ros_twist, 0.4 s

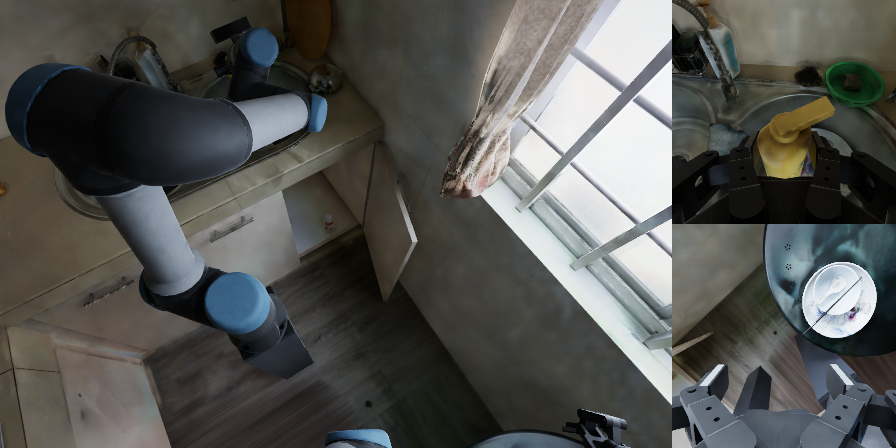R 326 -249 1078, 1 1 -100, -66 -75 -1, 85. L 258 855 1001, -8 75 -66, 100 10 -1, 43. Camera 80 -2 1678, 23 38 -89, 86 -51 0

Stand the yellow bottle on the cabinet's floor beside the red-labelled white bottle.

right_twist: {linear: {x: 0.000, y: 0.000, z: 0.000}, angular: {x: 0.00, y: 0.00, z: 0.00}}
right_gripper: {position: 0.085}
left_twist: {linear: {x: 0.105, y: -0.261, z: 0.001}, angular: {x: 0.00, y: -0.01, z: -0.17}}
left_gripper: {position: 0.003}
